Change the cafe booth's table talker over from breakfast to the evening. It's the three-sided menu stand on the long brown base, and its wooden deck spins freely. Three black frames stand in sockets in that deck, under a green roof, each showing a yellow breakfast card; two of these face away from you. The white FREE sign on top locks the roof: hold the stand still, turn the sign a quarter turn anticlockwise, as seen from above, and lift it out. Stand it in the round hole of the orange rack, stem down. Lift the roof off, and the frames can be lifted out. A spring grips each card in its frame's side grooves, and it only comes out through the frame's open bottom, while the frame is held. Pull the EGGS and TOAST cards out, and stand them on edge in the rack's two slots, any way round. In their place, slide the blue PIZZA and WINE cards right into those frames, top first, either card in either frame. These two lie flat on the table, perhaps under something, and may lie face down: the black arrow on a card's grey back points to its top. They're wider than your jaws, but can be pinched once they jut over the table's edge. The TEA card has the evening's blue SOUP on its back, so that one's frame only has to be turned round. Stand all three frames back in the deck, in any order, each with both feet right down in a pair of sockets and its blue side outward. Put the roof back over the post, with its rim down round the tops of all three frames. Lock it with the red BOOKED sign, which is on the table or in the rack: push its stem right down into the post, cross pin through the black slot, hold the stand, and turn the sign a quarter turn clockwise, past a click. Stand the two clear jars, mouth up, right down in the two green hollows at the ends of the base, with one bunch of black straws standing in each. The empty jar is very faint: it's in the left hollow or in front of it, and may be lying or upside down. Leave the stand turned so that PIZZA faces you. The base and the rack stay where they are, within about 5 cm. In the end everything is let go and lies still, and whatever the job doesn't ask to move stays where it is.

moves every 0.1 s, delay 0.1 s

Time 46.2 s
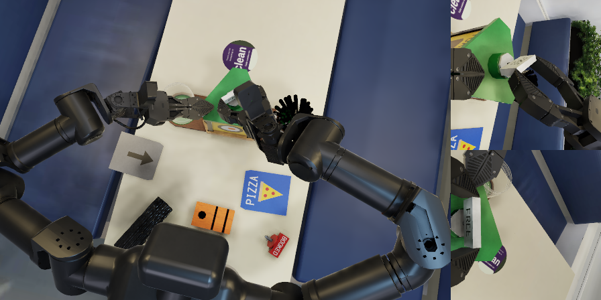C580 R507750330461570559583499556072e594687238 L493760324591540511512502401000e363735270

R499500498499481500490 L498508499
R498501498500481500490 L497509499
R498501498500481501490e503510501 L497509498
R498501498499481501490e502511503 L498508499
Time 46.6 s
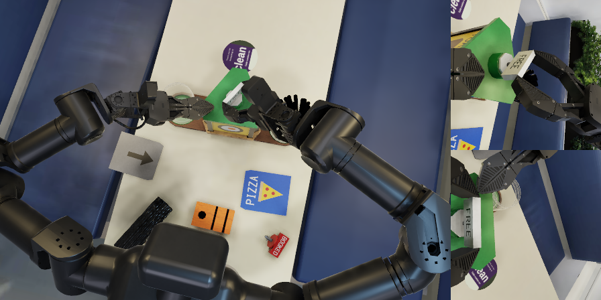C580 R507750330448571548566499575072e595688237 L493760324591540511512502401000e363735270

R498501498499480501490 L498509499
R498501498499480500490 L497509499
R498501498500481500490 L497509499
R498501498500481500490 L497509499
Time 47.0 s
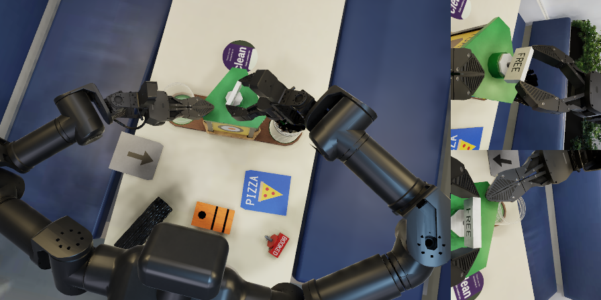C580 R507750330435571528539499592072e594691239 L493760324591540511512502401000e363735270

R498501498499480501490 L497509499
R498501498499480500490 L497509499
R498502498499489500490 L497509499
R497502498499497500490e499507504 L497509499
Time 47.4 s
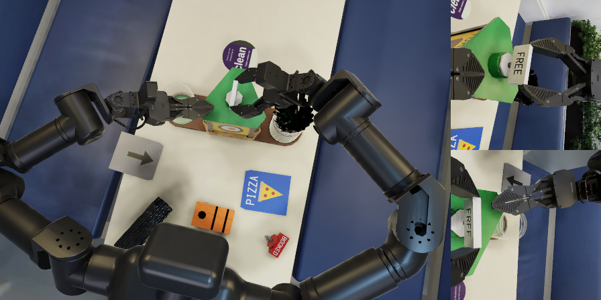C580 R507750330431571513517499598072e592692243 L493760324591540511512502401000e363735270

R497495497e501505501 L497509499
R497488497 L497509499
R498482497 L497510499
R497479498 L497510499
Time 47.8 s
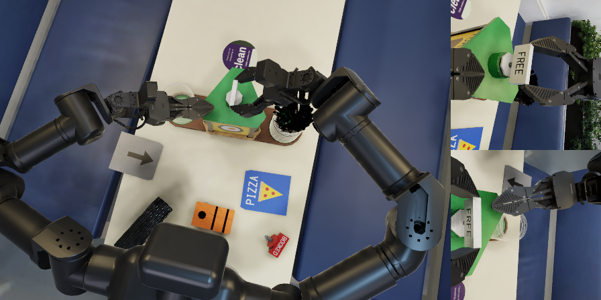C580 R507748329431571512517500599072e592692244 L493760324591540511512502401000e363735270

R497480498 L497510499
R498481498 L497510499
R499488499 L497509499
R500495501 L497509499
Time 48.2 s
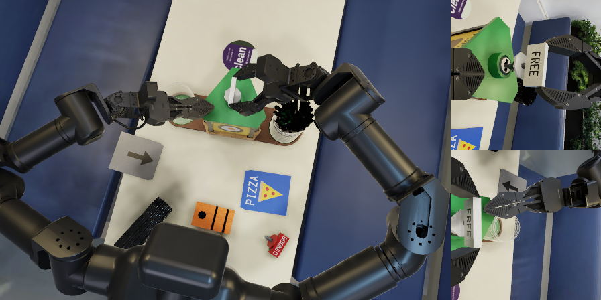C580 R506741329430571511516500599072e591690244 L493760324591540511512502401000e363735270

R500499500 L497509499
L497509499
L497509499
L497509499
L497509499
L497509499
R507488489 L496498499
R513477478500498500490 L494487499
R506488473 L489477499
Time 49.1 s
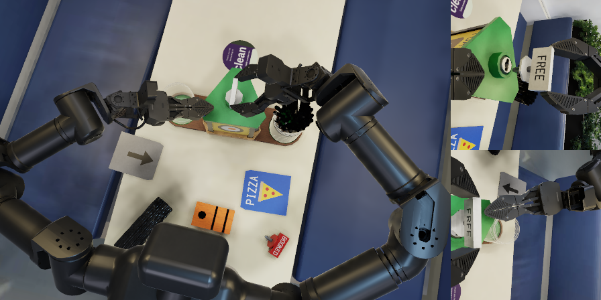C580 R508738326430571510515501599072e592689242 L492760323590542511512500401000e363734270

R495508472501498500490 L486469498501501501500
R489520468500496500490 L484469498
R493515479e508512493 L489478499501501501500
R493516479e508514493 L497475499501502502540
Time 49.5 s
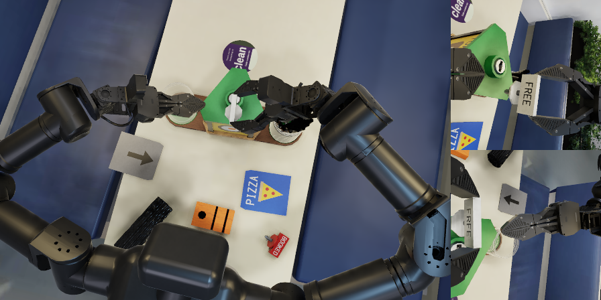C580 R506740315430571508511499599072e597690235 L486750323590543510511500401000e361729269

R490518475500498500490 L502467499500504503540
R488521468499496500490 L504457501501504503540
R493515479 L502469502501502502540
R493516479499498500490 L503469501501502502537
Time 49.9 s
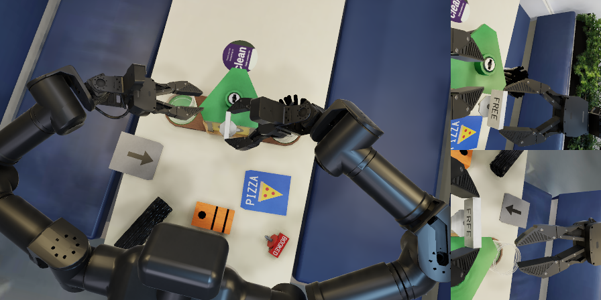C580 R503746306430571506508499600072e600694232 L487739323588548506507500400042e364726274

R491519474 L504466500500503504526
R489522468499497501490 L506457500502504503513e523490525
R493515478 L504469501502503502500e517494517
R493516479500498500490 L511481497
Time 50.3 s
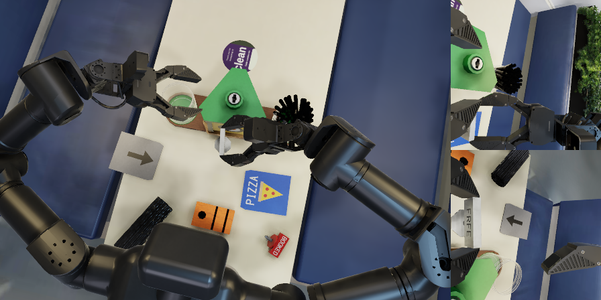C580 R499752296429570504505500600072e602697228 L488728323585552503503500400073e370723281

R491519474e505514493 L519488493500501502500
R489522468499497500490e506517493 L523487490500503502500
R492515478 L516490494
R492514479500498500490 L511509499500502502500
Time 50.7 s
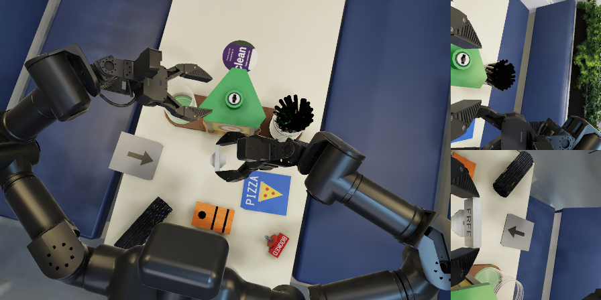C580 R495759286429571502502500600072e604701226 L496723320584554501500501400074e378722287

R491517475500498500490 L512526501500502504500
R489521468499497500490 L514534499499504505500
R492516478 L509523498499503503500
R492515477500498500490 L504523504499503504500
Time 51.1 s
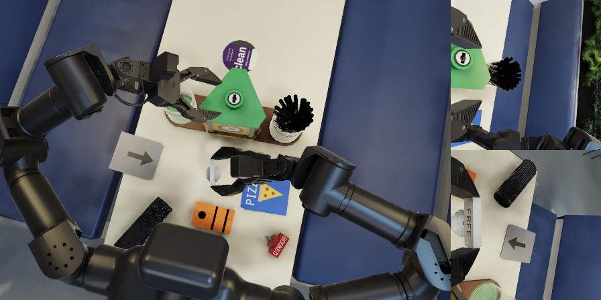C580 R492765277429571500500500600072e605704224 L500732321581558498497501400074e382723289

R491518474500497500490 L502528511500505506500
R488521467499497500490 L502535511499506507500
R492515477e501513498 L501523507499504505500
R492515476499498500490e501514497 L500523509499504506500
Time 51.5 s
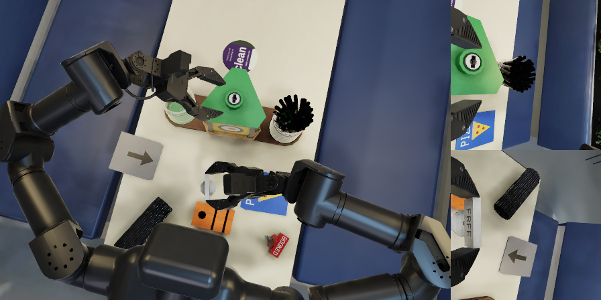C580 R488771268430571498497499600072e605706223 L501743324576564493491500400074e385724291

R490517474500497501490 L500526513500506507500
R488520467499496501490 L500533514499506508500e517504508
R492515477 L499522509499504505500e512505505
R493515480 L500509502
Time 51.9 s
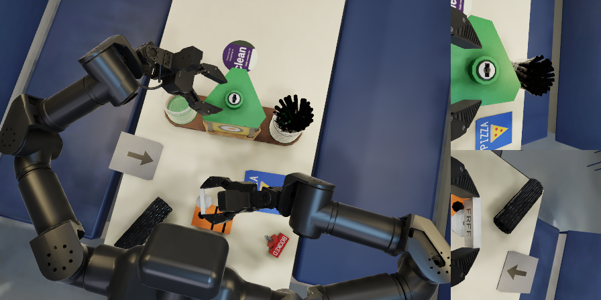C580 R484778257429571495493500600072e605712223 L501755330569571487483499401074e390724293

R493516482500499500490
R493516478499497500490
R494514483
R496508489
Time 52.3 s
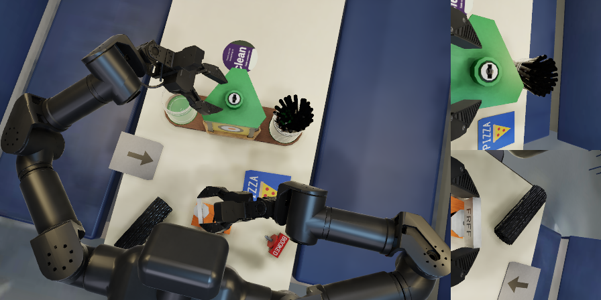C580 R482783253430571495491499600072e605714224 L501755330569571487483498401074e391725294

R498508493
R498509497
R499510497
R499508497
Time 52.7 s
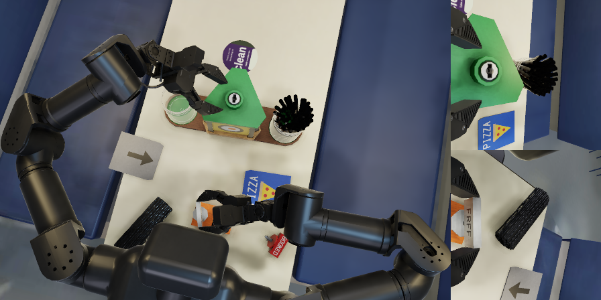C580 R482787251430571494491499600072e605716224 L501755330569571487483498402074e391725294

R499507497
R499507498
R499507498
R499507498
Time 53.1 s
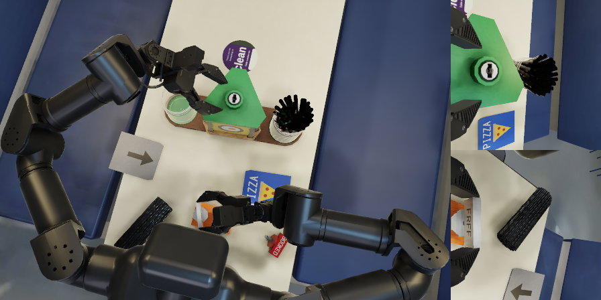C580 R482789250430571494491499600072e605717224 L501755330569571487483498402074e391725294

R499505498
R499502498
R499501498
R499501498
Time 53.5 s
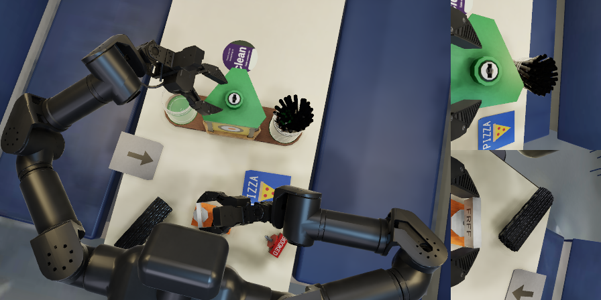C580 R481791250430571494491499600072e605718225 L501755330569571487483498402074e391725294

R499500498
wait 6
R501503500
R503506501499499500490
R503505501
R502505502
R501506500
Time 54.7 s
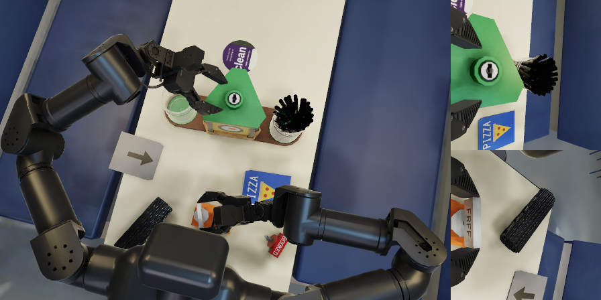C580 R482792250429570493490500599072e604718224 L501755330569571487483498402074e391725294

R501506500
R500505500
R500506501
R500505500
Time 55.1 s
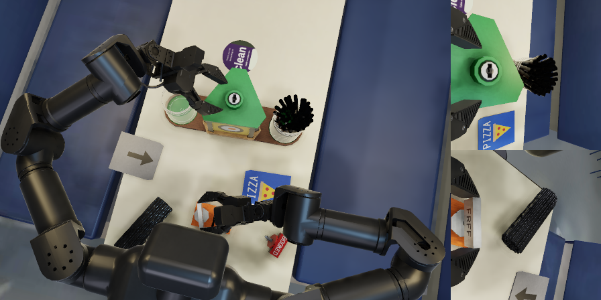C580 R482794250429570493490500599072e604719225 L501755330569571487483498402074e391725294

R500503500
hold
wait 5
L507504500
L512508500501499499500
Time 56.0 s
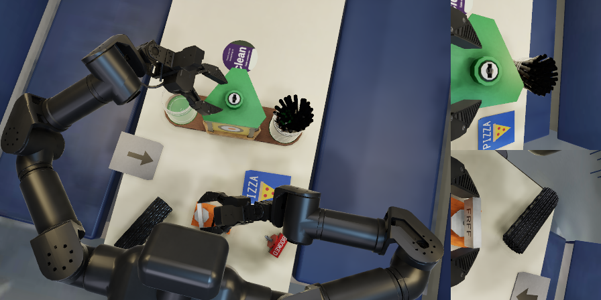C580 R482795250430571493490500599072e604720225 L502755330569571487483498402074e391725294

L513509500
L507505499
L507503500
L506504502
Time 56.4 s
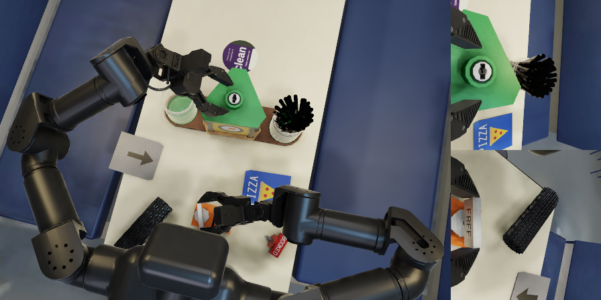C580 R482795250430571493490500599072e604720225 L506758330569571487483499401074e394727294

L507505501
L506505501501499500500
L506505500
L507505499
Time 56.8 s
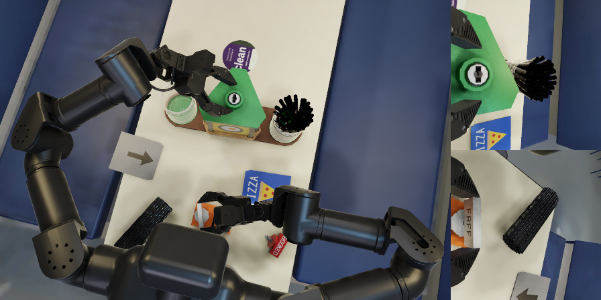C580 R482795250430571493490500599072e604720225 L508760330570571489484500401074e395728295

L505503500
L502502501500499500460
L500501501500499500460
L500500500500500499464
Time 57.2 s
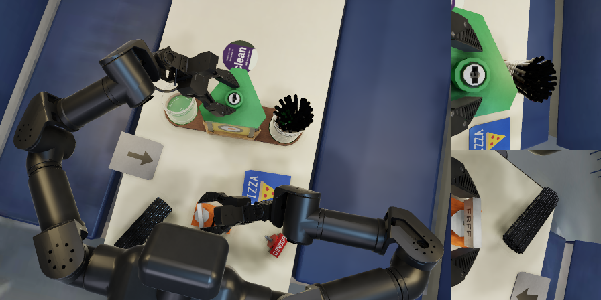C580 R482795250430571493490500599072e604720225 L510761330569571489484500401058e396728295

L500499500500500499481
L500499500500500500481
L500499500500500500481
hold
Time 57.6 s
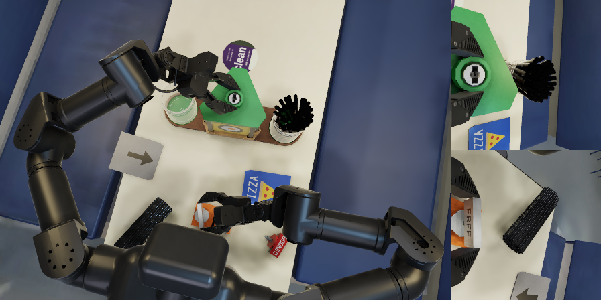C580 R482795250430571493490500599072e604720225 L510761330570571489484500401050e396727295

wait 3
Le495486501
Le491471501
Le491464501
Le495471500
hold
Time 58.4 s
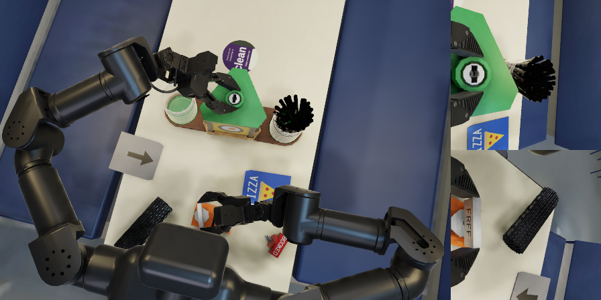C580 R482795250430571493490500599072e604720225 L510760330570570488484499401050e393719295

hold
hold
hold
hold
L500500501500491500490
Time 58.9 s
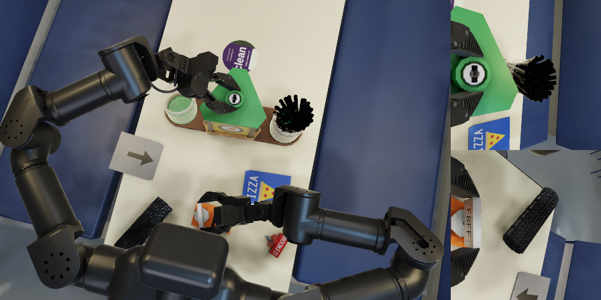C580 R482795250430571493490500599072e604720225 L510760330570571488484500401050e392716295

L500500502500483500490
L499500500501481500490
L499500500501481500490
L500500500501481500490
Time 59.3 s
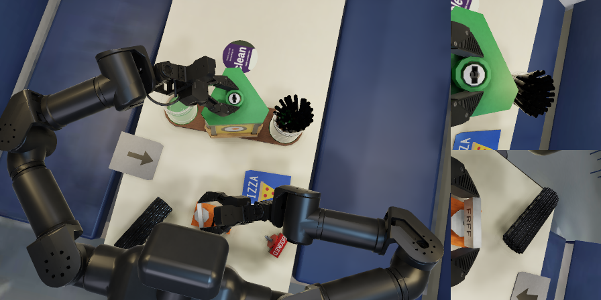C580 R482795250430571493490500599072e604720225 L510761330571571505508499400050e390718294

L500500501501481500490
L500500501501482500490
L500499501501482500490
L499499501501481500490
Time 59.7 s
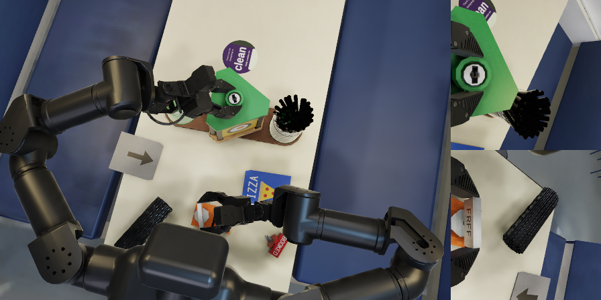C580 R482795250430571493490500599072e604720225 L509761331565571527539500408050e389722293

L500500501500481500490
L500500501500481500490
L500500501501481500490
L500500501501481500490
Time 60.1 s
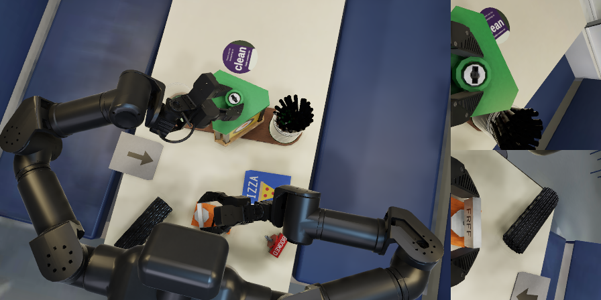C580 R482795250430571493490500599072e604720225 L509761331556571542560500420050e391725294

L500500501501481500490
L500500501501489500490
L501500501500497500490
L500496501
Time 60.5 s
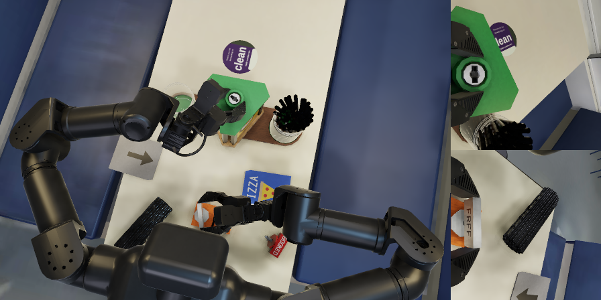C580 R482795250430571493490500599072e604720225 L509761331546571553575501434050e394728294

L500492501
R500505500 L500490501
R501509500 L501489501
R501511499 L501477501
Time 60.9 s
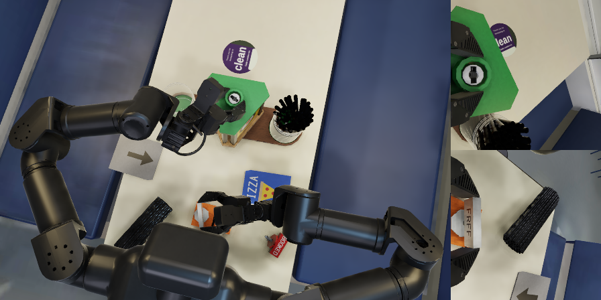C580 R482796250429571493490500599072e604720225 L509758331546571553575500434050e394726295

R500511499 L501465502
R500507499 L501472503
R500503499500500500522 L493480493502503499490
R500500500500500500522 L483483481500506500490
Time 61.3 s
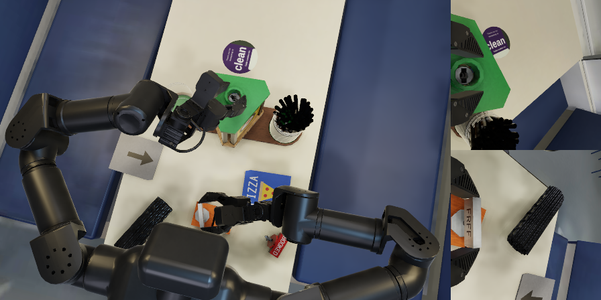C580 R482800250430571493490500599072e604721225 L508749331546571553575500434044e394721296

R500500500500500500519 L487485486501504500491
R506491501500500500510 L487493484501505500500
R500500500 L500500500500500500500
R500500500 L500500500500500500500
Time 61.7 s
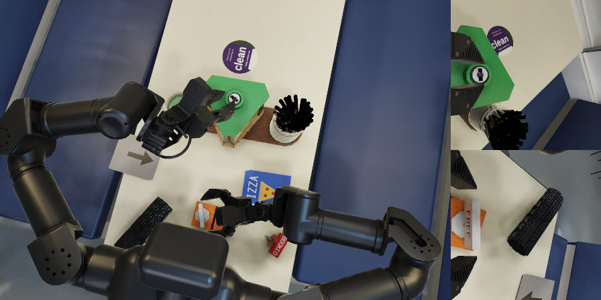C580 R483799250429571493490500600093e604721224 L503744326549571551572500430030e389719293

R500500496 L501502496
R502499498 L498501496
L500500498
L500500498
